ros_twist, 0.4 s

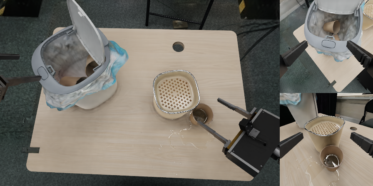R 570 -134 164, 60 71 -35, 74 -67 -8, 92. L 632 357 309, 44 -36 -82, -65 -76 -1, 78. Camera 439 61 737, 31 3 -95, 4 -100 -2

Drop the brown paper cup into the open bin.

right_twist: {linear: {x: -0.019, y: -0.027, z: -0.018}, angular: {x: -0.07, y: -0.05, z: 0.03}}
right_gripper: {position: 0.092}
left_twist: {linear: {x: 0.000, y: 0.000, z: 0.000}, angular: {x: 0.00, y: 0.00, z: 0.00}}
left_gripper: {position: 0.078}
